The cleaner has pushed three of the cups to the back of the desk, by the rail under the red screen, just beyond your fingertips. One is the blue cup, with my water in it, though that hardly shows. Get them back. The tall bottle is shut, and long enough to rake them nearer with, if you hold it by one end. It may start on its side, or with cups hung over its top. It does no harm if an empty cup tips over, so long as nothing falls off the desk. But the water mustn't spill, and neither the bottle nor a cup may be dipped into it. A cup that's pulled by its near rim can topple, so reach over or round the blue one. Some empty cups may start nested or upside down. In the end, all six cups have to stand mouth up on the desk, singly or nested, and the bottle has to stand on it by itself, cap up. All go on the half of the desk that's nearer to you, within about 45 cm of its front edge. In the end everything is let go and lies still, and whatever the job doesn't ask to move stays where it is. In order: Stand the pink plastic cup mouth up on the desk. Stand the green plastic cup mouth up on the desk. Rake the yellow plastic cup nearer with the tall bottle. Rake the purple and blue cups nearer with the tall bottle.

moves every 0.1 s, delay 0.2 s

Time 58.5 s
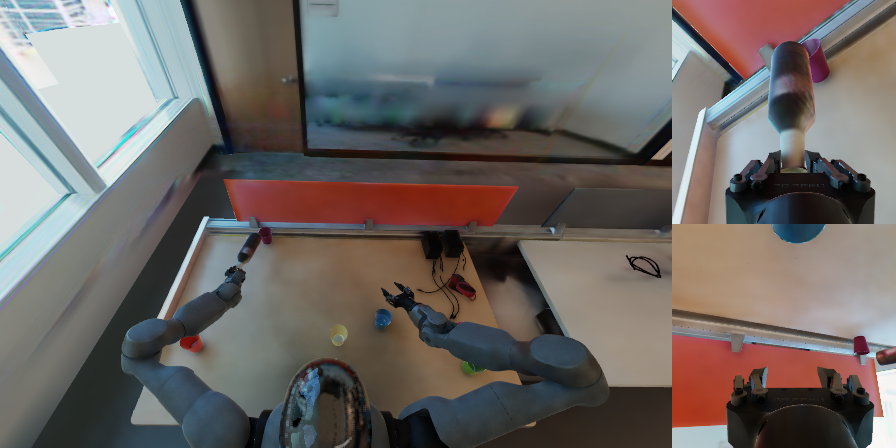C547 R560756399463547580409499459061e628654292 L383797447481556580582555481029e372701316

L470505527496496505490
L479507524496499506490
L484510521495500506490
L490510515495501506490
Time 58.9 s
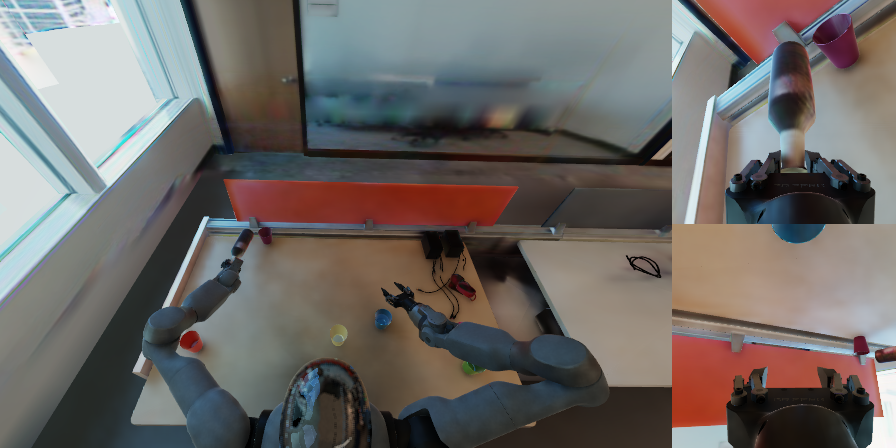C547 R560756399463547580409499459061e628654292 L373800458473560575580558482029e380704326

L493507510496502506490
L493503504498501504490
L494500501
L495498501
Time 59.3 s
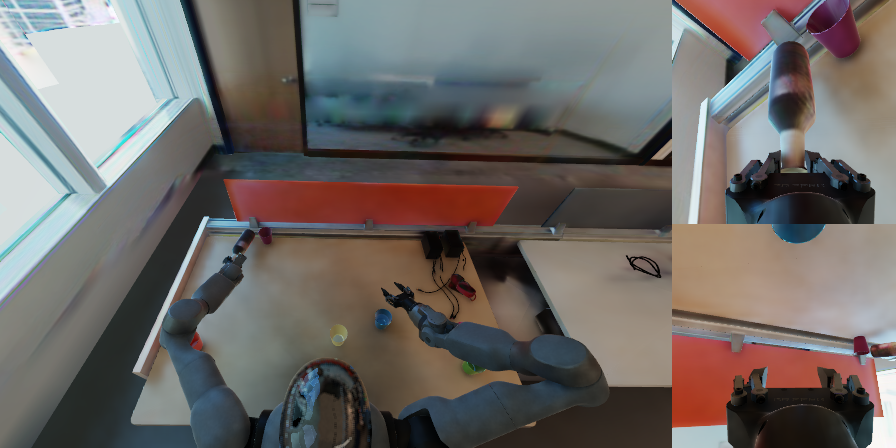C547 R560756399463547580409499459061e628654292 L372804464471563572575562477029e388706333

L496498501
L497499501
L498499500
hold
